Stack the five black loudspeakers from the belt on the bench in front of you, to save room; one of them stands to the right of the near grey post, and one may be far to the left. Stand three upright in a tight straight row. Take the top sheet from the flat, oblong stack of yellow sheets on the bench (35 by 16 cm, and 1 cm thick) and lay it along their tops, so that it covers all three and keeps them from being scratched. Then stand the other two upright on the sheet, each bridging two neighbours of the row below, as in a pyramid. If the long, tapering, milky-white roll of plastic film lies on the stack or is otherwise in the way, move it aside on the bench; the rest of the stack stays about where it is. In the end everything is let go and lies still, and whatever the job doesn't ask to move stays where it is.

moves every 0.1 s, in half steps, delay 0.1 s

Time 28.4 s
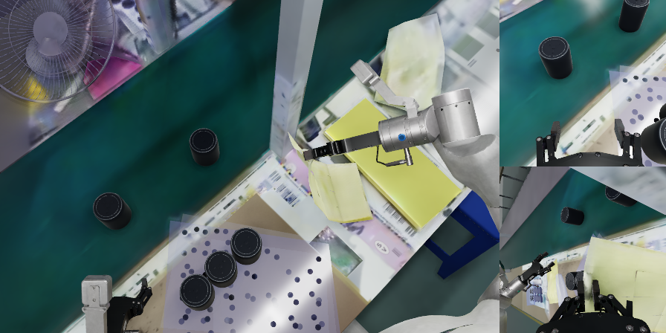C567 R526693334414550498545580541010e633694286 L435730283497562578600500504071e466688157

R439508430502484494491 L437526616
R455502452503488497491 L452526605
R468496469503492500491e509470535 L459524592
R487498488e520464529 L475516564500498500500
R500506494 L484510542
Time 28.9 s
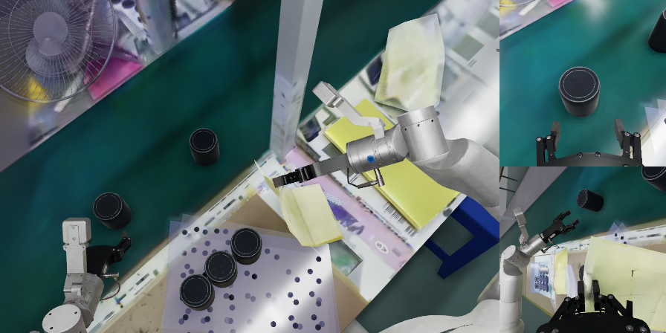C567 R513692322414550490541579545010e635688294 L422736308496561579600500506071e460692184

R501504499 L493506517
L499502504
hold
hold
hold
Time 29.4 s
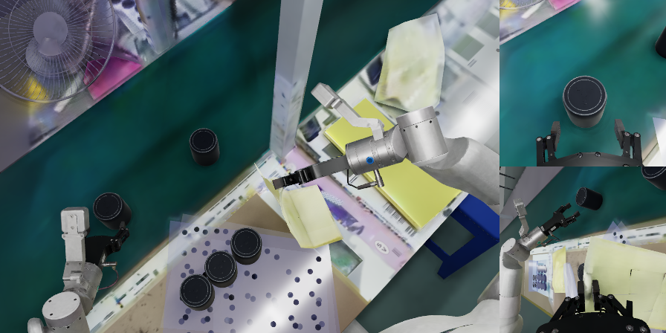C567 R513693321415551489541579546010e637686295 L420737312495561579600500507071e460691190

hold
R485490490499498501491
R472478480497496503491
R456458469496492504491
R444450464496490504491e473470564
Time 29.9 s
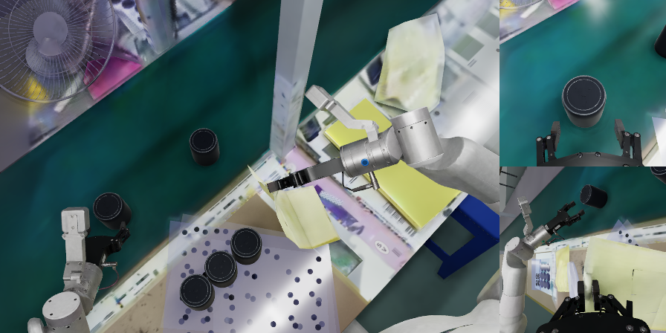C567 R509691318415550487540580545009e635685299 L420737312495561579600500506071e460691190

R440448460498490506491e464476564
R439452457499490507491
R438458453502492504491
R433460449504494501491
R433460446504494501491
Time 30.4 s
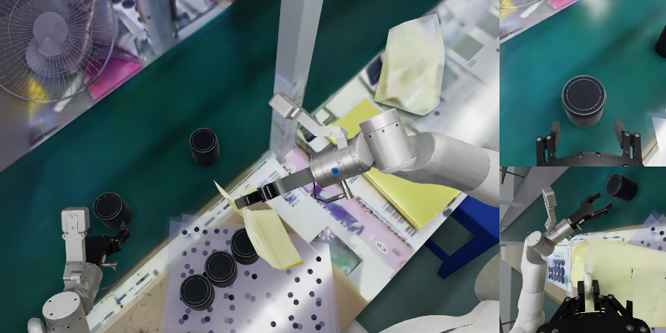C567 R494682307415549480536582545009e623683311 L420737312495561579600500506071e460691190

R436464443503494503491
R451472456
R466478469503496503491
R482488487
R493492496
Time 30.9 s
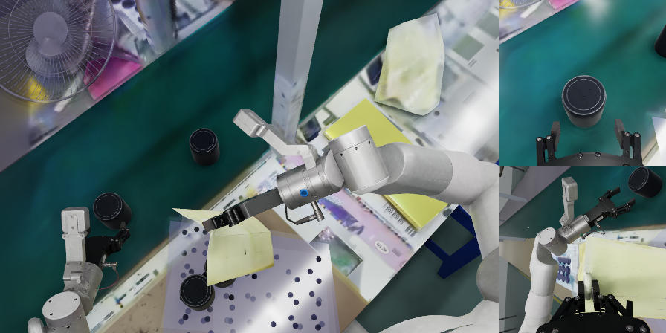C567 R483677297416549478534580548009e607686317 L420737312495562579600500506071e460691190

hold
hold
hold
hold
hold
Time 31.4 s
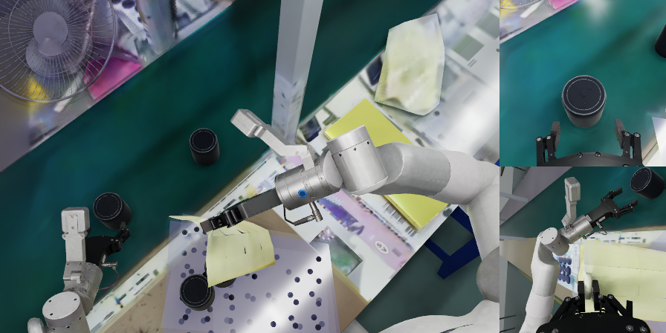C567 R482676297416549478534580549009e606686317 L420737312495562579600500506071e460691190

hold
hold
hold
hold
hold
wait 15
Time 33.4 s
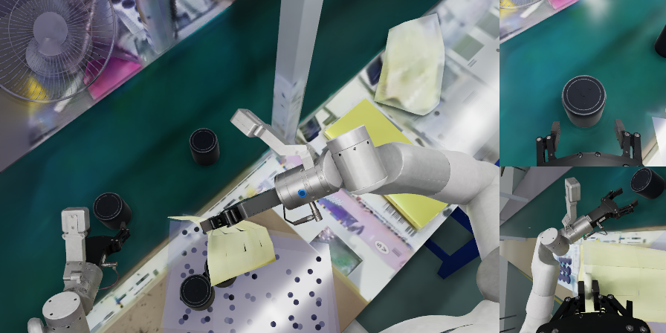C567 R482676297416549478534580549009e605687317 L420737312495562579600500506071e460691190

hold
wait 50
R488512487501502499492
R474522475503502497492
R459536450505500494492
R447544439508502494492
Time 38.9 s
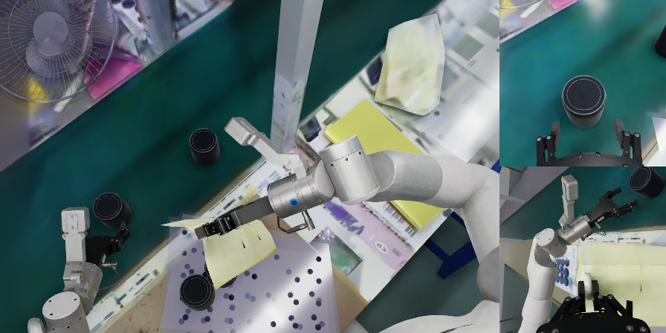C567 R479680294416551481537579549009e601689316 L420737312495562579600500506071e460691190

R444552431505500494492
R445556432507500493492
R448566438511502488492
R451568440513502488492e433504488
R456574444515502486492e439498491
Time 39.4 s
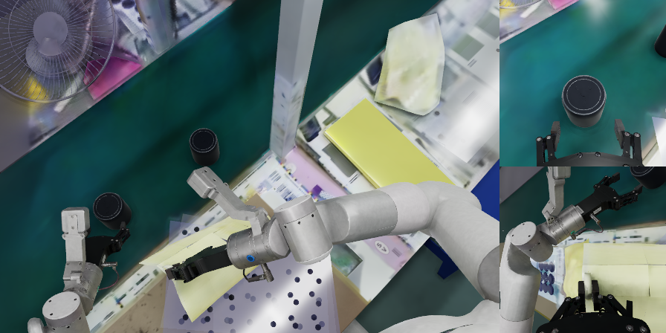C567 R465695279420559489545571555009e584695310 L420737312495562579600500506071e460691190

R461578454516502485492
R468576458515502486492
R474576463513502485492
R480572471513502485492
R485566478516502485492
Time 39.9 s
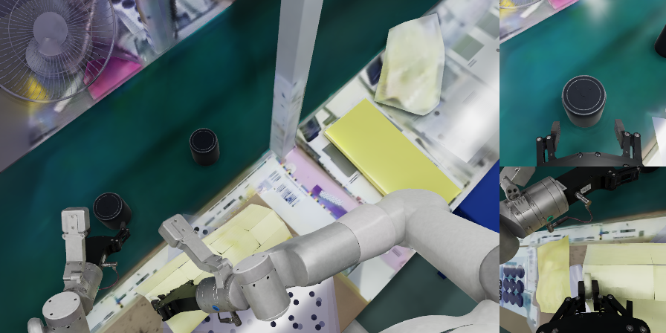C567 R457715270429570500555556562009e571696305 L420737312495562579600500506071e460691190

R488566484515504484492e457492488
R488564484515504484492e457488488
R490550491513502488492
R492536491509500492492
R498520496505500497492
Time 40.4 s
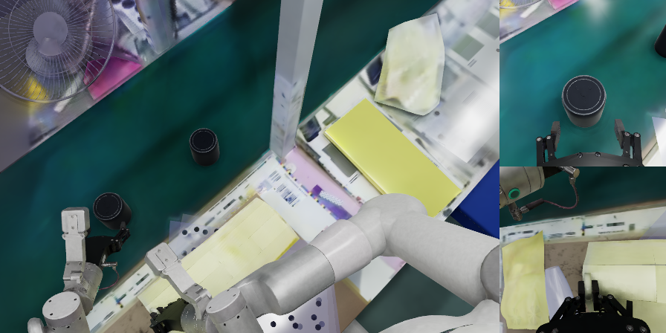C567 R454731266439578511563540566009e562695301 L420737312495562579600500506071e460691190

R499506499
Re495494506
hold
hold
hold
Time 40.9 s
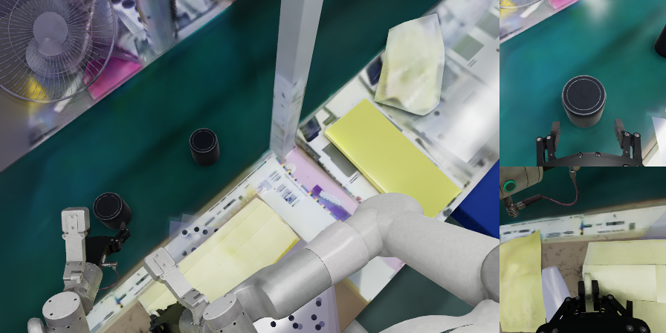C567 R454732266439579512563539567009e560694301 L420737312495562579600500506071e460691190

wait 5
R500500500500500500514
R500500500500500500513
R500500500500500500511
hold
hold
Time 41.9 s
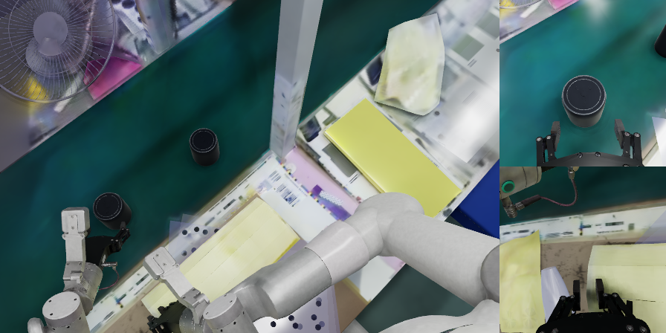C567 R454732266439578512564539567020e560694301 L420737312495562579600500506071e460691190

hold
hold
R507480507
R513460512
R516452533503500500540
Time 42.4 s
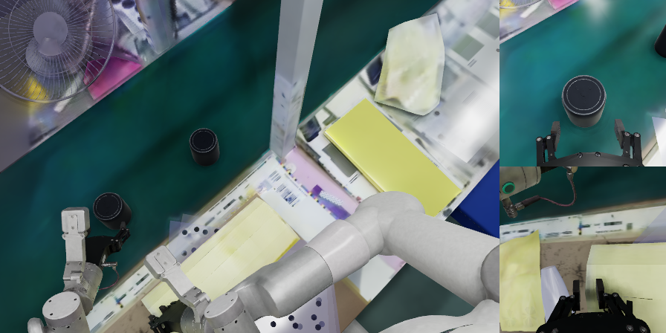C567 R455730267440579512564539567020e561693303 L420737312495562579600500506071e460691190

R520458550506500500540e511468548
R526474582513502501538e528462559
R527484607520502502519
R533496623521502500508
R536498628521502500500
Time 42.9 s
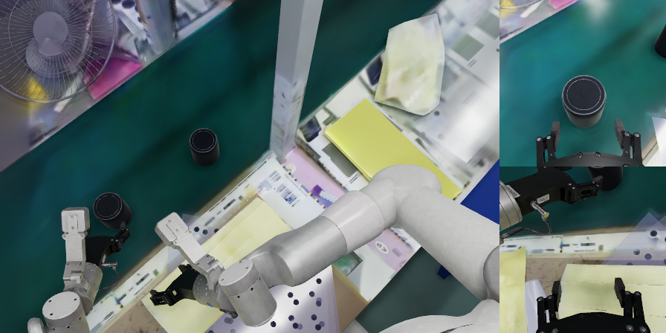C567 R461724284440577520564532570069e568687313 L420737312495562579600500506071e460691190

R537506630521502500500
R537514630521502500500
R540522629520502499500
R541528628520504499500
R541530628520504499500
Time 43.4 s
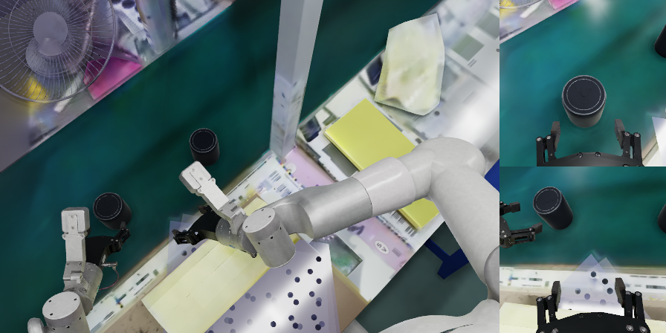C567 R470726316439572533564520574069e584680323 L420737312495562579600500506071e460691190

R543534624518502498500
R543536626520502496500
R541536625521504497500
R533530610518504498500e531500498
R528530595515502498500e521506495
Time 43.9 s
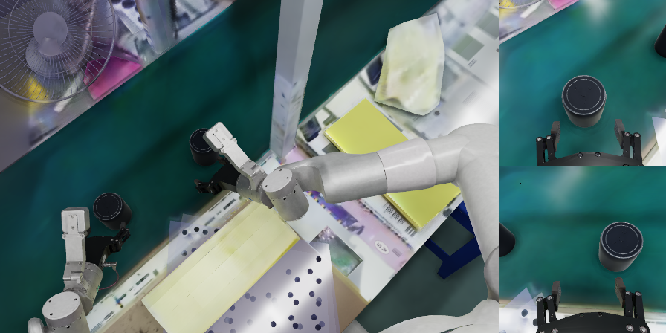C567 R478734347440565546565506576069e596675326 L420737312495562579600500506071e460691190

R521526564510502498500
R517520544507502498500
R505508518
R503504505
hold
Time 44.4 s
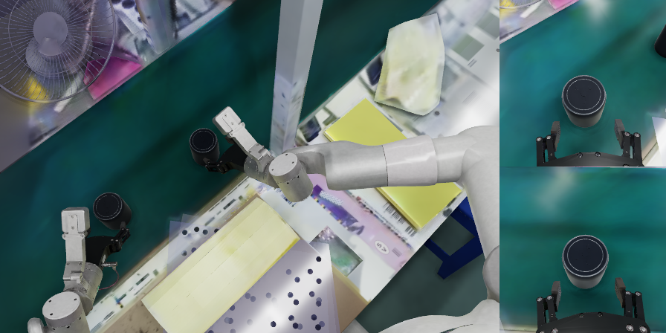C567 R482738360441562552566500575069e598676326 L420737312495562579600500506071e460691190

hold
R491518508 L497516516
R480534517 L496532531
R474534517 L502534540
R471526517 L502528540
R471514520 L499518540
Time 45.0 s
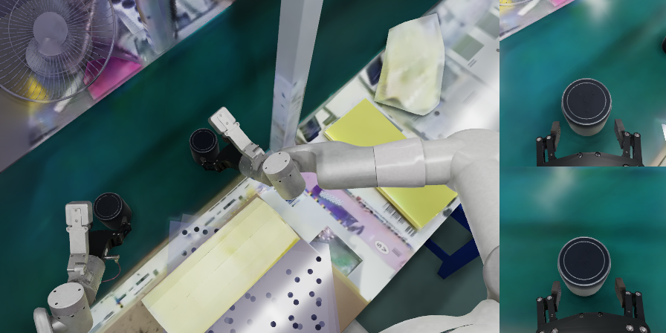C567 R479744364441562552566500575069e594678325 L419743317495562579600500507071e461691197

R471508520 L501508538
R473504519 L501504535
R476504518 L502504534
R485502511 L503502521
R493498502 L503498508
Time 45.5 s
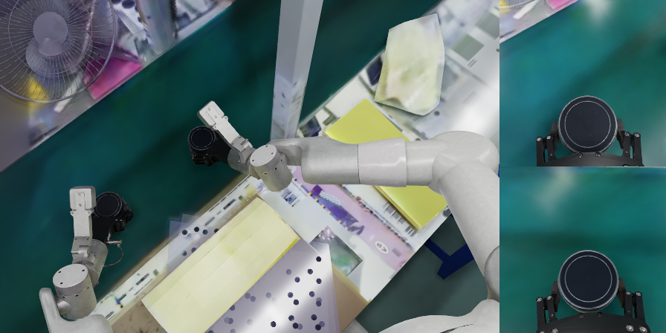C567 R473746368441562552566500575070e588679325 L419746325495562579600500507071e461689206

hold
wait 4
R493498505
R491498510
R495500509
R499500504
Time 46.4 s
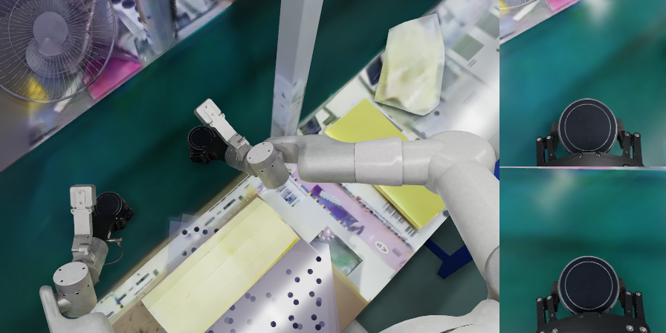C567 R471746370441562552566500575070e586679325 L419745326495562579600500507071e461689207

hold
hold
R500500503500500500460 L500500500500500500460
R501500501500500500460 L500502500500500500460
R501500501500500500460 L500502500500500500460
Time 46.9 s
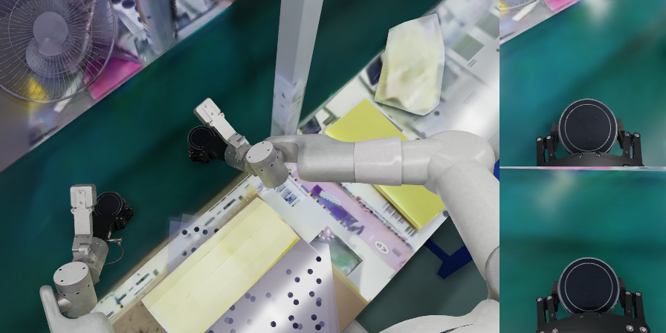C567 R471746370441562551565500576069e586678325 L419745326495562579600500506070e462689207

R501500501500500500460 L500500500500500500460
R501500501500500500460 L499500499500500500460
R504478496500494500490 L501480493500502500490
R509456490500488500490 L503458487500504500490
R515428468500478503490 L521434470501508501490
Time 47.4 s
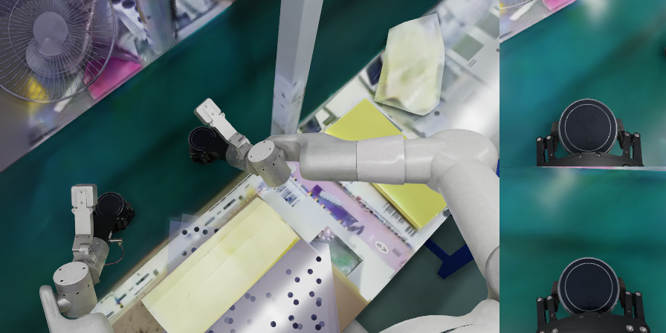C567 R472744369440563549563500578069e589677325 L420744325496562578600499505070e461689204

R521416444500470503490 L539424457501510501490
R527412422501466501490 L562424443501510501490
R529412411501464501490 L576424436501510501490
R532422398501462501490e571468499 L585428431501512501490
R536434393501462501490e568474493 L584432430501512501490
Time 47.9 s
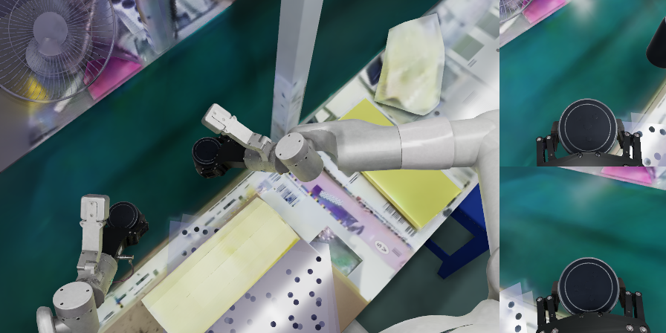C567 R477725349428562529538500593069e604667329 L436726312504562578600499496070e459690187

R539454384499464501490 L588442428501512501490
R540466380500464500490 L592448427503512503490
R540480377500464500490 L596466425501512501490
R539490374500464500490 L600482423501514501490
R535504389500468500490 L591504434500512500490
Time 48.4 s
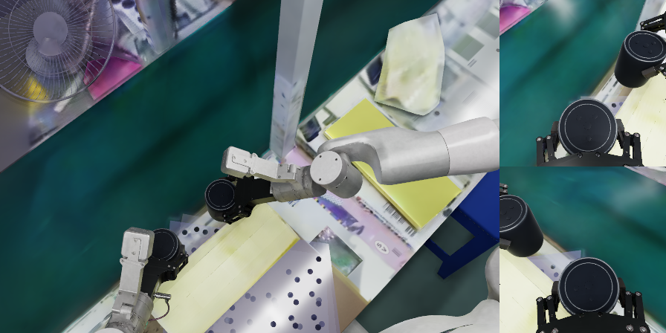C567 R487715319422562504505500600069e617661328 L460714294513562578599499484070e463690167

R531512402499470501490e522506487 L580516443500508500490
R523514429499478501490e515510489 L556518461500506500490
R517514451499486499490 L537514474
R507506477499494499490 L512506489
R502500491 L503500497
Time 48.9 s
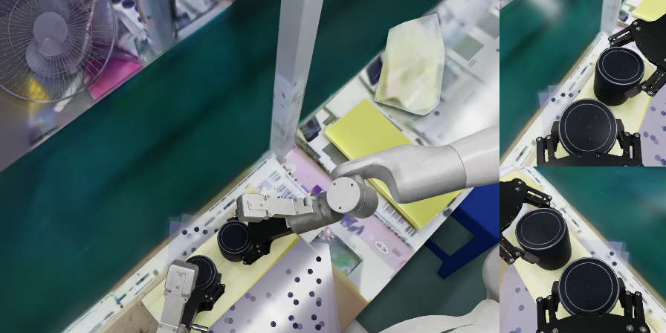C567 R493718300423562488485500599069e621661326 L476717283518562576597499478070e468689155

R500498497 L496496502
L497496500
R498498496 L497496500
R498498496 L496496502
L496496502
L497496500
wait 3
